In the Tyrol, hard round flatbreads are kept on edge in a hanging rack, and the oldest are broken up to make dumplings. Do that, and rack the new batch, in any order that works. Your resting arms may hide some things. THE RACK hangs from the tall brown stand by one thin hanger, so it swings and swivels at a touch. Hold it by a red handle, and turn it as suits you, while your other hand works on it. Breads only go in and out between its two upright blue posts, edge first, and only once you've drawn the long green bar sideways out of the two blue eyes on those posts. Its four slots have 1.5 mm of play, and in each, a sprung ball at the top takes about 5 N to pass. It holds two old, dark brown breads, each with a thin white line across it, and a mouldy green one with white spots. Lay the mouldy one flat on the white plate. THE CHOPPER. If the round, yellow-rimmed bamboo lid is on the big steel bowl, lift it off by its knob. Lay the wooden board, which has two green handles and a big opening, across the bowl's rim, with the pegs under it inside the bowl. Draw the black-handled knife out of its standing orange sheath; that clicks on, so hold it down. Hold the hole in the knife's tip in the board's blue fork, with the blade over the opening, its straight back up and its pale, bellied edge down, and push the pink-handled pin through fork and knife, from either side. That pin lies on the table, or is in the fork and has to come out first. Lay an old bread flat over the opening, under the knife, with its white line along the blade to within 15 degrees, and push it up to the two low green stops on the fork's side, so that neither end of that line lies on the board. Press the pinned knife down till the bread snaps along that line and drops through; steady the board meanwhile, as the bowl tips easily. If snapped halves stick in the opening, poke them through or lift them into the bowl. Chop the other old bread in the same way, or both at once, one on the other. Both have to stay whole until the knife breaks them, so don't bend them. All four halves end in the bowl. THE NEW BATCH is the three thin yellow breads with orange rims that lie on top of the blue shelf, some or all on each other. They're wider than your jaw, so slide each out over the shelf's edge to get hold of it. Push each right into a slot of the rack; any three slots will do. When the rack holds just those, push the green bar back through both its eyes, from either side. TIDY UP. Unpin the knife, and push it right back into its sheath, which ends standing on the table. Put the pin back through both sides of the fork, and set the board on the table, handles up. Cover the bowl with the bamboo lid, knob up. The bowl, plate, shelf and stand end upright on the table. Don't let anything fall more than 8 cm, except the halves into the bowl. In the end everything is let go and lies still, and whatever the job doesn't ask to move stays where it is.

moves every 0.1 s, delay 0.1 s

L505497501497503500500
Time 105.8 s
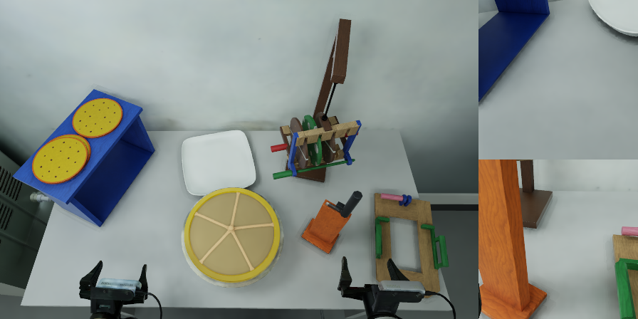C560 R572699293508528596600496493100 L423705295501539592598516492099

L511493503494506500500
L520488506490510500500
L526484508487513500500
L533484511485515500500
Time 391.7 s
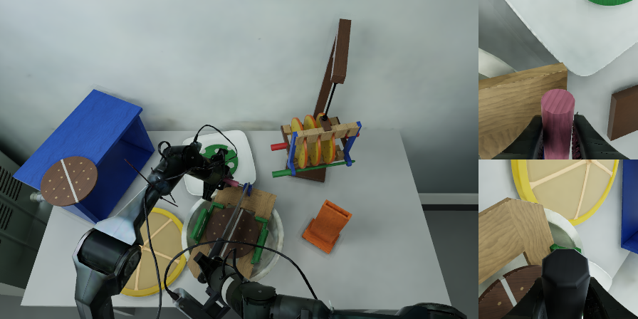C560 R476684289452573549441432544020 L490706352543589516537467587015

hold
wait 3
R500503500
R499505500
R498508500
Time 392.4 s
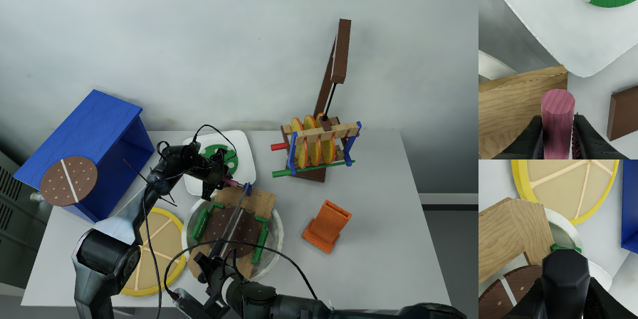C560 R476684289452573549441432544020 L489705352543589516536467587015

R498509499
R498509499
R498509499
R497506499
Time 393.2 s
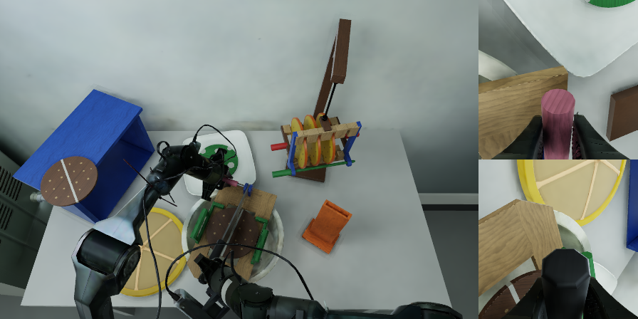C560 R476688289453573549441432545020 L489705352543589516536467587015

R498500499
hold
hold
hold
hold
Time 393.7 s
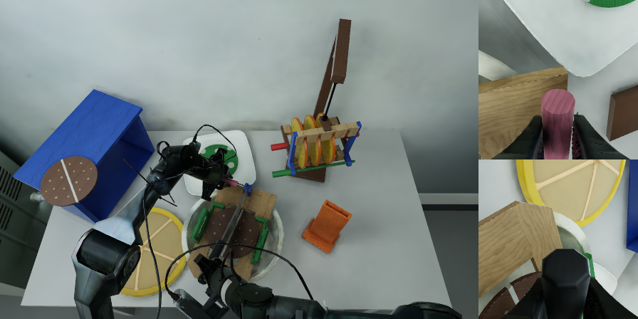C560 R476688289453573549442432545020 L489705352543589516536467587015

hold
R499499498
R499499498
R499499498
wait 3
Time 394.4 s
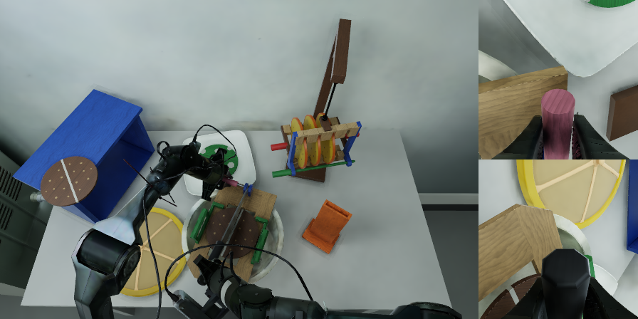C560 R476688288452573549442432545020 L489705352543589516536467587015

hold
L503500499
L506500498
L506500498
L507500497
L510500496
L509500496
L509500496
L510500496
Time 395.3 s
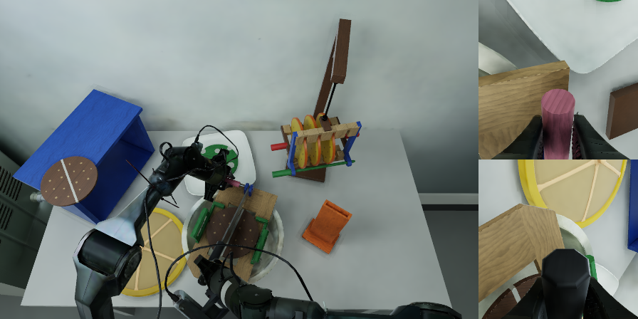C560 R476688288453574549442433545020 L491705352543589517536466587015

L510499496
R498498500 L511499495
R498498500 L513499494
R498498499 L513499494
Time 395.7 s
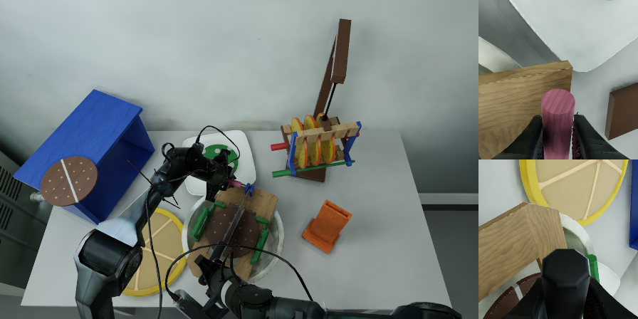C560 R476688288454574549442433546020 L492706352542589517535466587015

R498499499 L512499494
R497498499 L510499495
R497498499 L510499495
R498498499 L509499495
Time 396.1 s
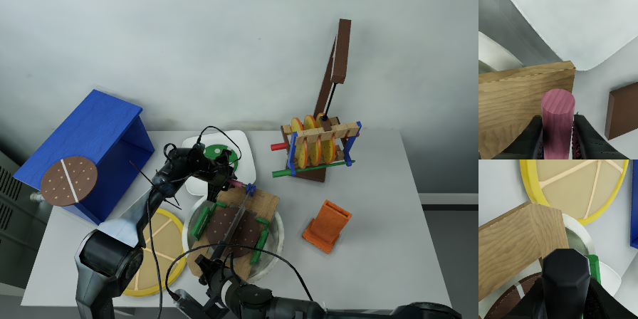C560 R476688289454574549442433546020 L493705351542589518535466587015

R498498499 L508500495
R498499499 L506500496
R498498500 L500500500500500500490
R498498500 L500500500
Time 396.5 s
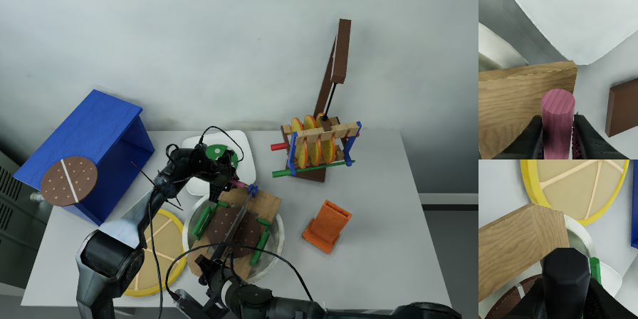C560 R476688288454574549442433547020 L494705351542589518536466587015

R498498500
R498499500
R498499500 L496500501
L493501502
L491501503499501500490
L488501503
L489501503
L489501503
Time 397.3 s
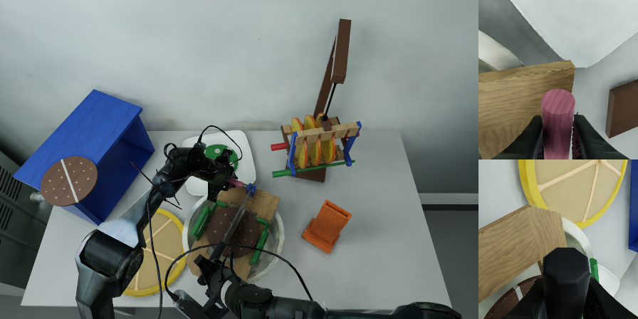C560 R476688288452573548442433545020 L492705352542589517536466587015

L488501503
L489502502
R502500501 L490502502
R503501500498503500490 L490502503
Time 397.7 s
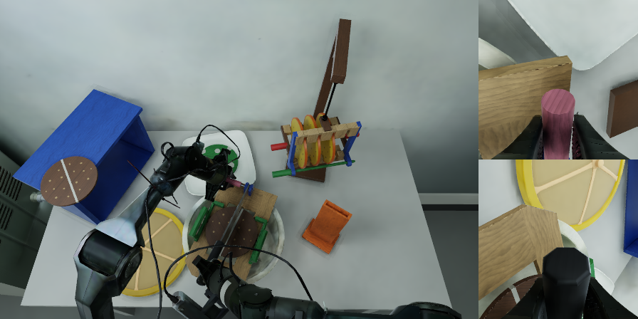C560 R475688288452573549441432543020 L492705352543589516537466587015

R503501500498503500490 L490502503
R503501500498502500490 L490502503
R503501500498502499490 L490502503
R503501501 L491502502
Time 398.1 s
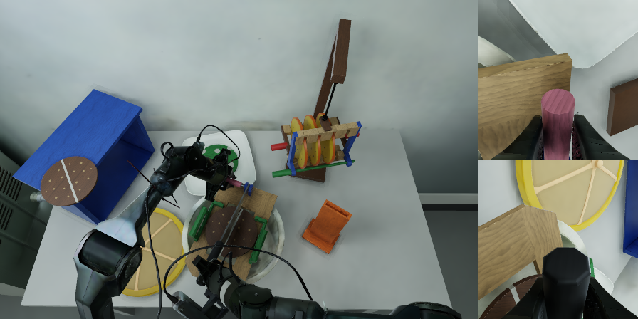C560 R475687288451573548441432543020 L492705352543589516537466587015

R503502501 L492502502
R504503501 L494501503
R504502501 L496500502
R503502501 L497500502
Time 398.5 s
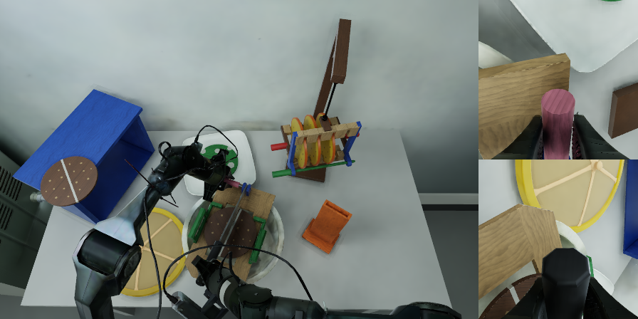C560 R475687288451573548441432543020 L490705352543589515537467587015

R503502501 L498500502
R503502501 L499499502
R502502501
R502502501
R502502501
R502502501
R502501500
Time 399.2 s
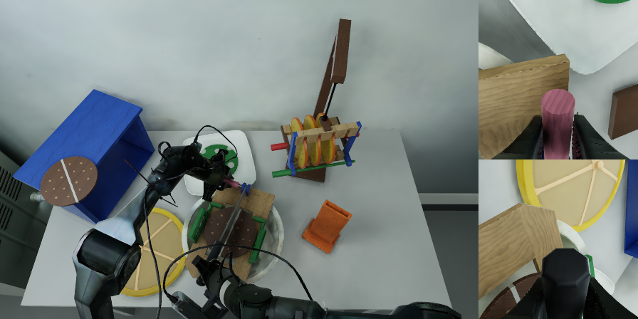C560 R475687288452573548440433544020 L490705352543589516536467587015

R501501500
L502500499
L502500499
L502500499
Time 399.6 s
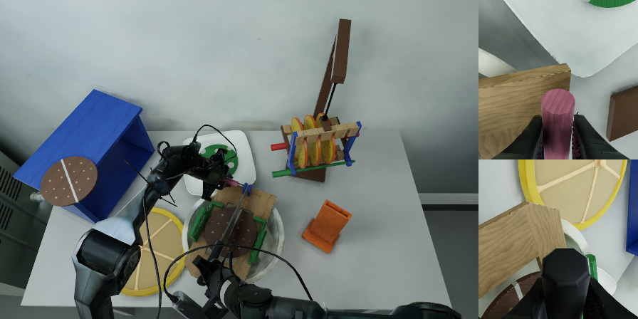C560 R475688288453574548440433544020 L489705352543589516536467587015

L502500499
hold
hold
R501500501
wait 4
R501498502
R502497503
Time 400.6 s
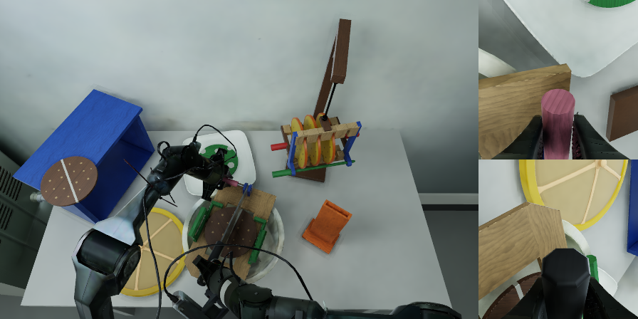C560 R475688288452574548440433544020 L489705352543589516536467587015

R501498502
R501498501
R500498501
hold
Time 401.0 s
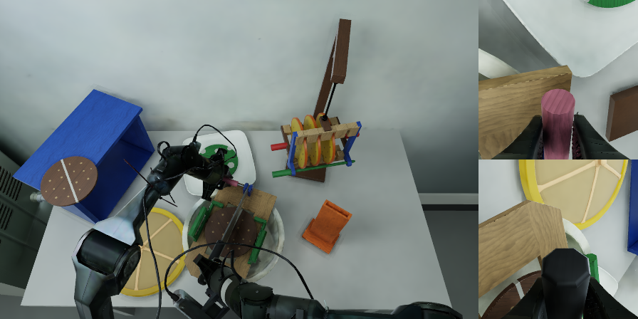C560 R476687289453574548441433545020 L489705352543589516536467587015

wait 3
R500498500
R500497500
R500497499
R500498500
hold
hold
L503500498
L505500497
L505500497
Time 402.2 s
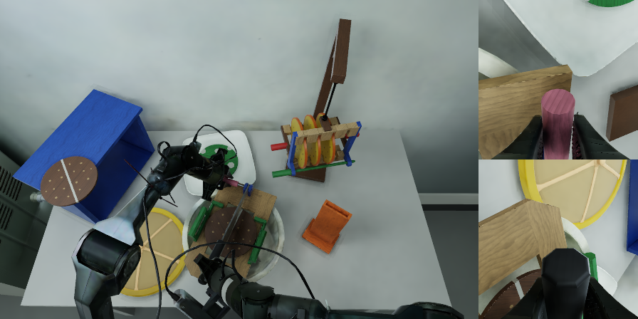C560 R476687289452574548440433544020 L490705352543589516536467587015

L506500498
L507500497
L506500497
L507500497
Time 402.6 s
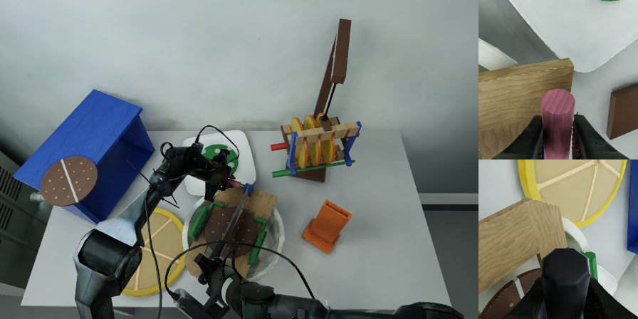C560 R476687289453574548441433545020 L492705351543589516536467587015

L508500496
L507500496
L509500496
L509500495
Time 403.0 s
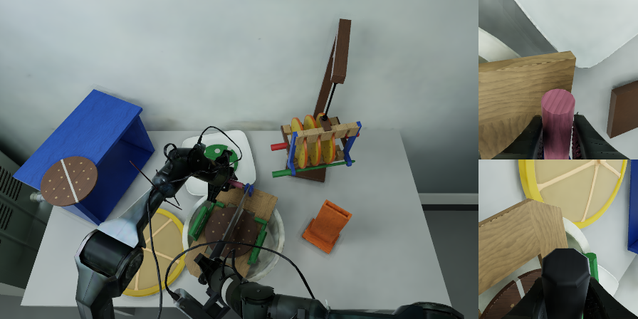C560 R476687289453574548441433545020 L493705351542589517536467587015

L508500496
L506500497
L505500497
L505500497
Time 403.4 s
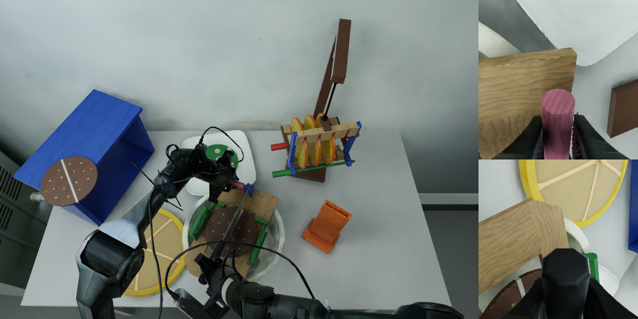C560 R476687289453574548441433545020 L494705351542589517536466587015

L505500497
L505500497
L505500497
L500500500500500500490
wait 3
L497500501
L494500502
L492500503
L489500504499500499490
L489500504
L488500504
L487501504
L488501504
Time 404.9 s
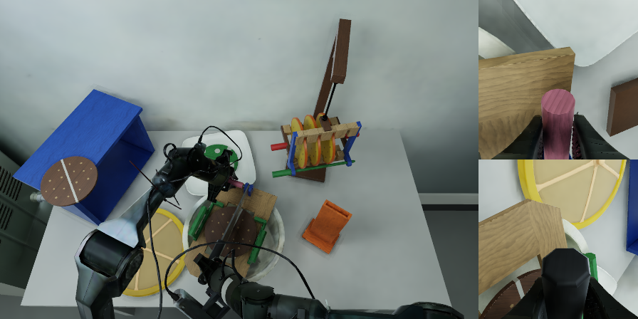C560 R476687289452574548440433544020 L493705351543589516536466587015

L489501503
L490501503
L490501503
L490501503
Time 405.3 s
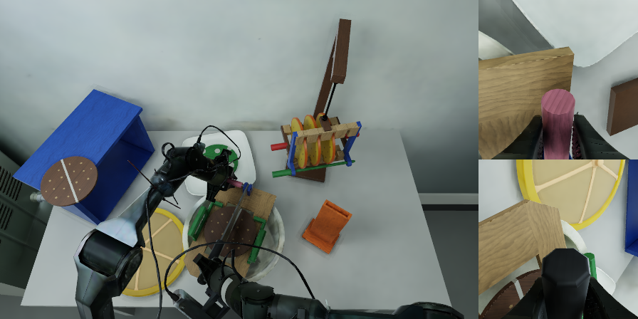C560 R476686289452574548440433544020 L492705351544589516537466587015

L490501503
L492501503
R502501500 L494501502
R502501500 L496501501
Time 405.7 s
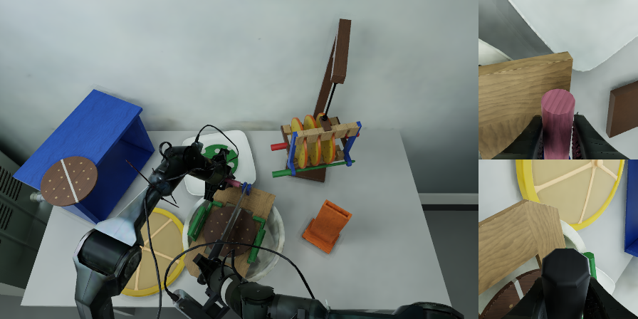C560 R476686288452574548440433544020 L491705352543589516536467587015

R502501500 L498501500
R502501500
R501501500
hold
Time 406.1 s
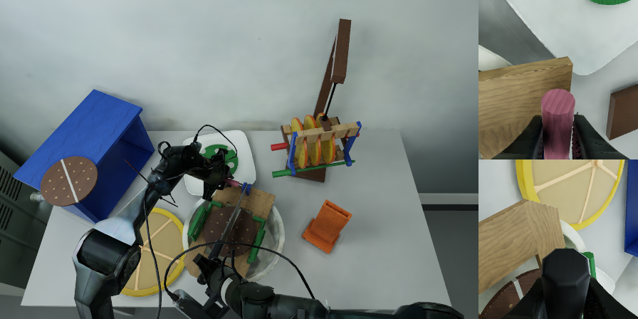C560 R476686288452574548440433544020 L490705352543589516536467587015

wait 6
L503500499
L506500498
L506500498
L508500497
L510500496
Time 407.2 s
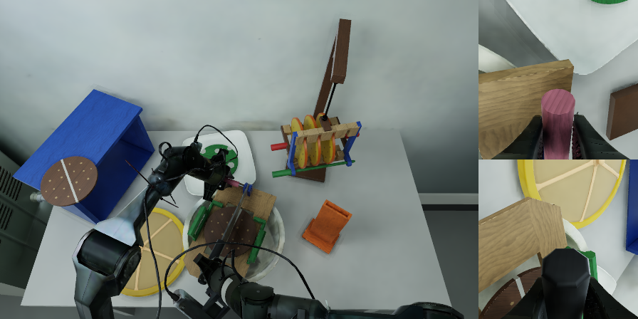C560 R476686289453574548440433544020 L491705352543589517536466587015

L509500496
L510500496
L511500496
L511500495
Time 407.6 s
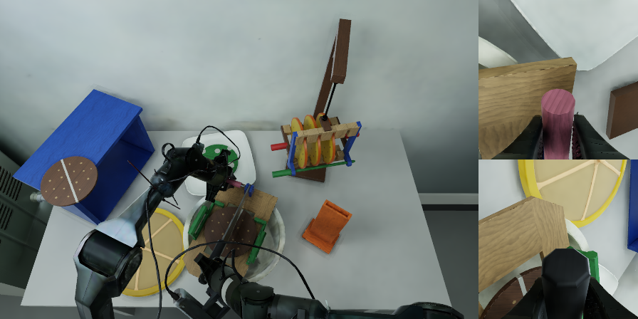C560 R476687289453574548441433545020 L492705351542589517536466587015

L509500496
L507500497
L506500498
L505500498
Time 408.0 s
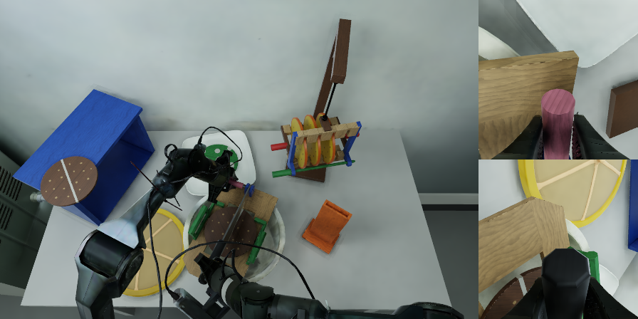C560 R476687289453574548441433546020 L493705351542589517535466587015

L505500498
L505500498
L504500498
L504500498
L504500498
L503500499
L503500499
L502500499
L502500499
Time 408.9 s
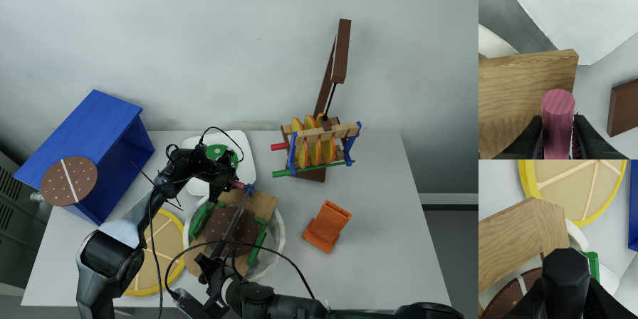C560 R476687289453574548441433546020 L494705351542589517536466587015

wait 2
L497500501
L493500502
L493500502
L491500503
L489501504
L488501504
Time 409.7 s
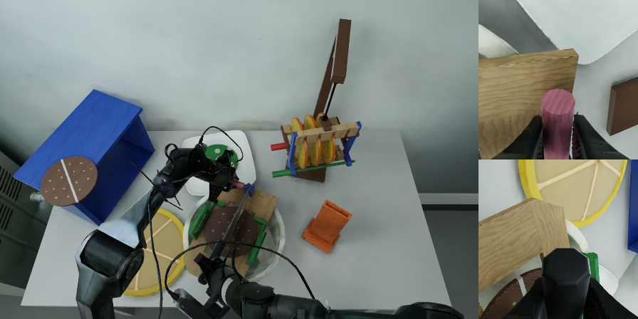C560 R476687289453574548441433545020 L493705351543589516536466587015

L486501505
L485501505
L484501505500499500490
R502501501 L486501505
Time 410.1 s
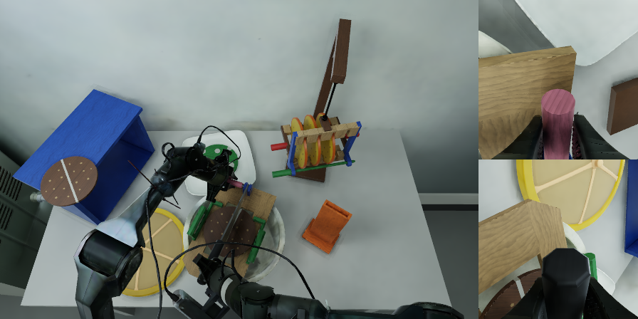C560 R475686288452574547440433544020 L492705351544588516536466587015

R503501501 L488502504
R503502501 L488502504
R503502501 L488502504
R502502500 L488502504
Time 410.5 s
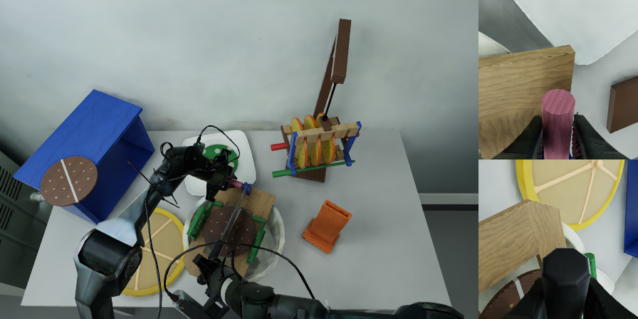C560 R475686288451573547440433543020 L492705351545588515536466587015

R502501500 L489502504
R503502501 L491501503
R503502501 L494500502
R502502500 L496500501
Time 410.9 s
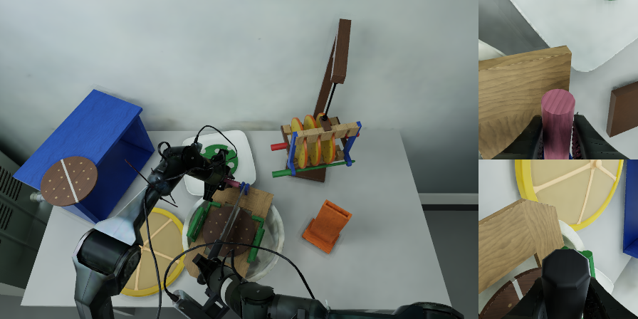C560 R475686288451573548440432543020 L490705352544588515536467587015

R502502500 L498499501
R502502500
R502502500
R502502500
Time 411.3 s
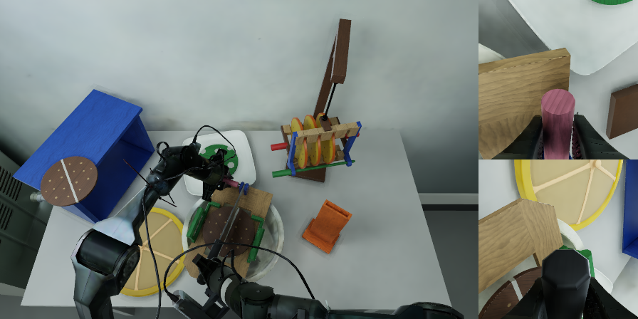C560 R475686288451573548440432543020 L490705352544589516536467588015

R502501500
R502501500
hold
hold
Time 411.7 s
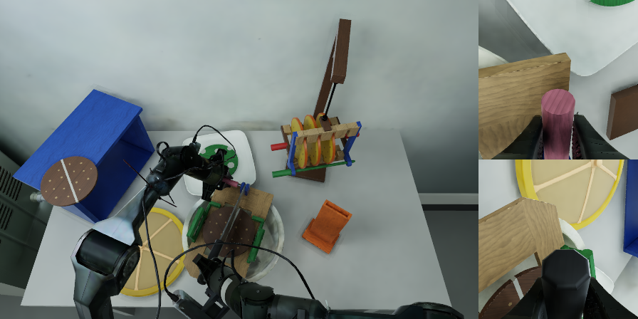C560 R476686288452573548440433543020 L489705352543589516536467587015

hold
L503500499
L506500498
L508499498
L509500497
L511500496
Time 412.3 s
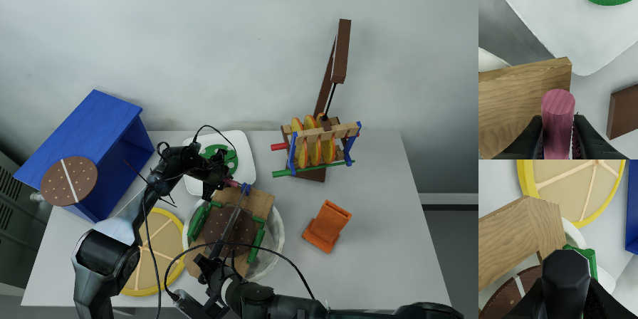C560 R476686289453574548440433544020 L490705352543589516536466587015

L512500496
L510500496
L509500496
L508500496
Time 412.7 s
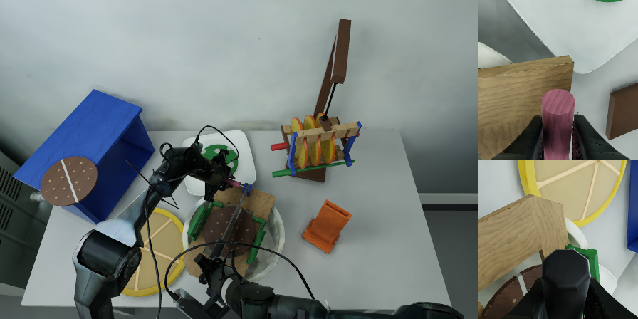C560 R476687289453574548440433545020 L491705352543589517536466587015

L508500496
L508500496
L508500496
L507500497
L504500498
L502500499
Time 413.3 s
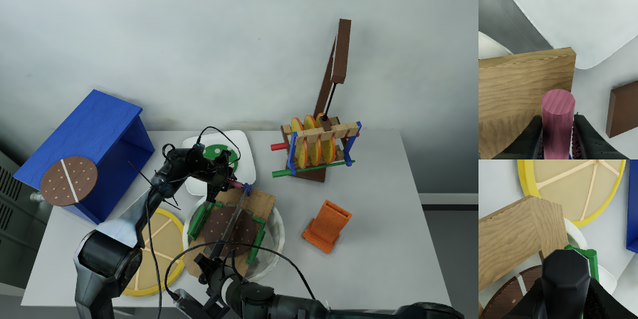C560 R476686289453574548441433545020 L492705351543589517535466587015

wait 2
L504500498
L506500497
L508500496
L509500496
L507499497
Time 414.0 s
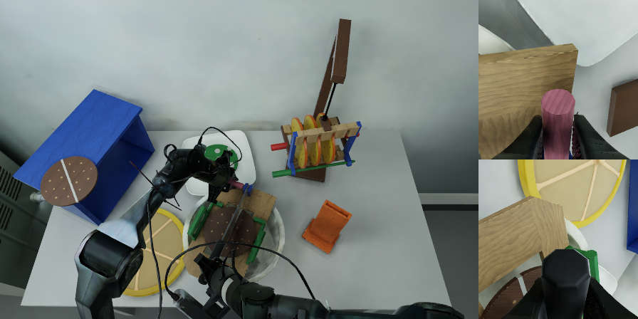C560 R476686288453574548441433545020 L494705350543589517536466587015

L506500497
L504500498
L503500499
L502500499
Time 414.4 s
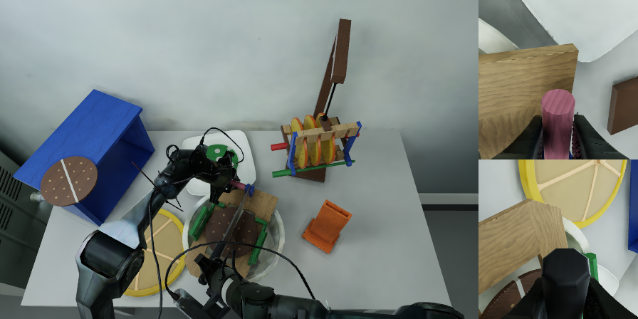C560 R476687288453574548441433546020 L495705350543589517536466587015

L502500499
L502500499
L502500499
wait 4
L502501499
L504501498
L505500497
L507500496
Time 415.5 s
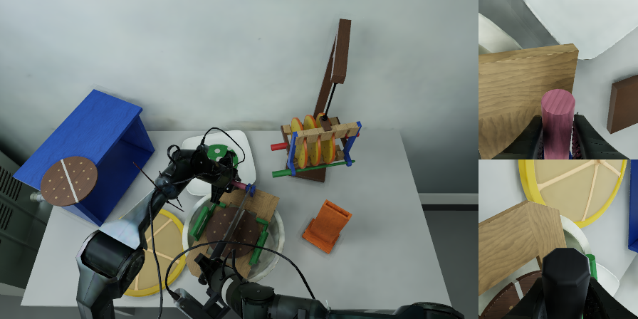C560 R476687288453574548441433546020 L495705350543589517535466587015

L505501497
L504501497
L503501498
L502501498
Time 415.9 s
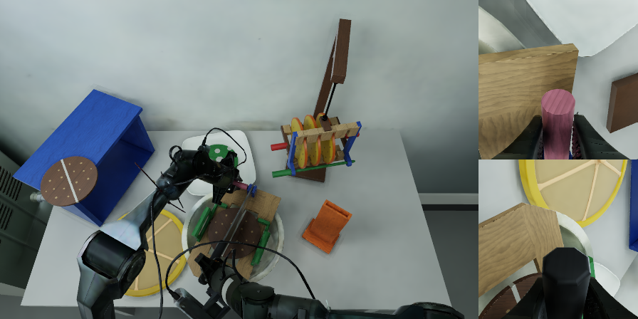C560 R476687288453574548441433546020 L496705350543589517535466587015

L502501498
L502501498
L502501498
L502501498
L502501498
L501501498
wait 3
L503501498
L506501497
L507500496
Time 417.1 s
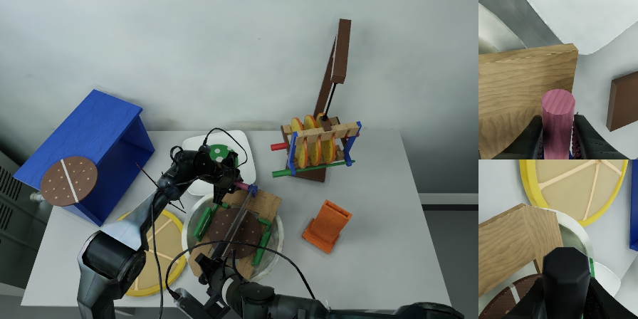C560 R477687288453575548441434546020 L497705349543588517535465587015

L505500497
L503501499
hold
hold
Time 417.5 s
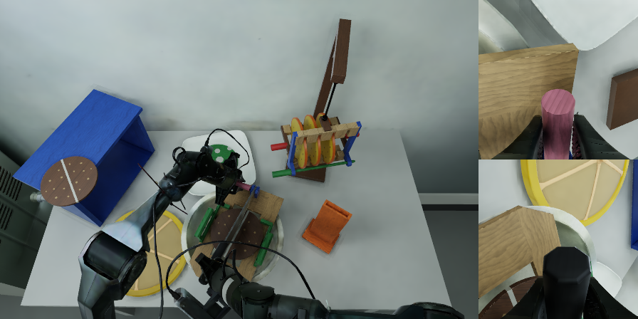C560 R477687288454575548441434547020 L498705349543588518535465587015

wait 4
L504500498
L507500497
L508501496
L507501497
L505501498
L504501498
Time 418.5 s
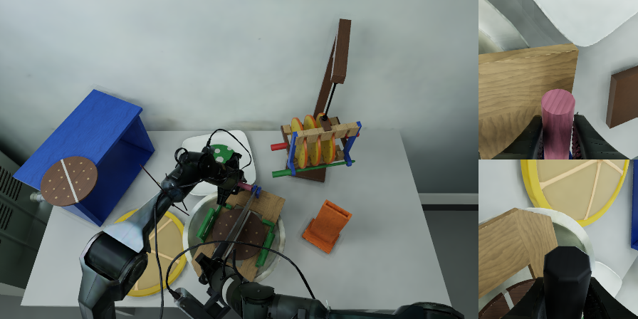C560 R477687289454575548441434547020 L499705349543588518535465587015

L504501498
L503501498
L503502498
L503502498
L503501498
L505501497
L508501495
L509501495
L508502496
L506502497
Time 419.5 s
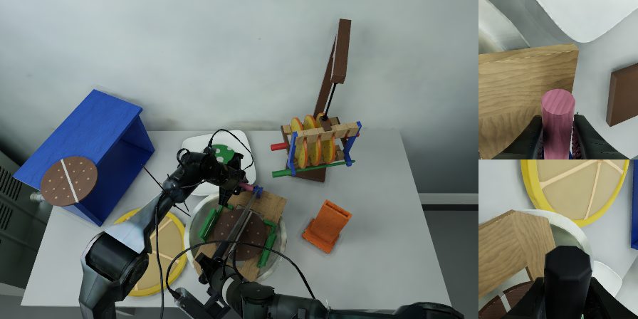C560 R477687289454575548441434547021 L501704348543588518535465587015

L504502497
L504502497
L503502497
L503502497
L503502498
L503502498
L506502496
L509502495
L509502495
L508502496
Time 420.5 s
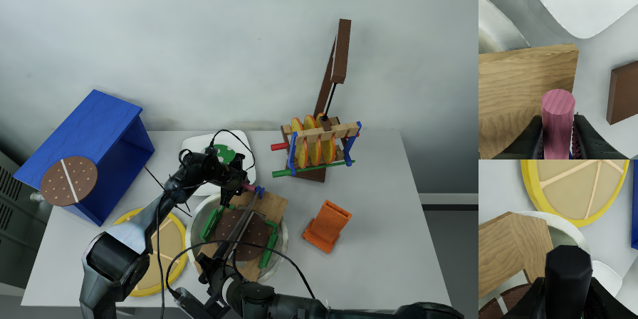C560 R477687289454575548441434547021 L502704348543588519536464586015

L506503496
L505503496
L505503496
L505503496
L505503496
L505503496
L505503496
L508503495
L510503494
L511503494
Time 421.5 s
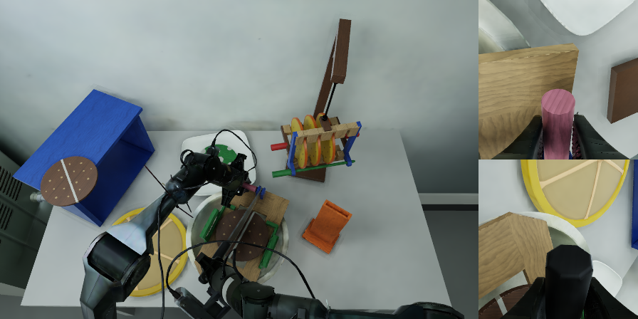C560 R477687289454575548441434547021 L502704347543588519537464585015

L510503494498498499490
L508504494497498499490
L507504495497498499490
L506504494497498499490
